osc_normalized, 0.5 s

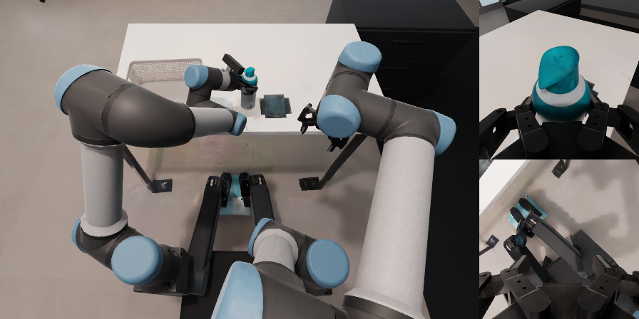R 327 -239 308, -1 2 -100, -66 -75 -1, 85. L 676 -47 189, 51 -64 -58, -78 -62 0, 61. Camera -96 -10 923, 49 0 -87, 1 -100 1

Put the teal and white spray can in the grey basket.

[0.000, 0.000, 0.000, 0.000, 0.000, 0.000, -1.00, 0.145, 0.789, 0.349, 0.001, 0.004, 0.259, 0.50]
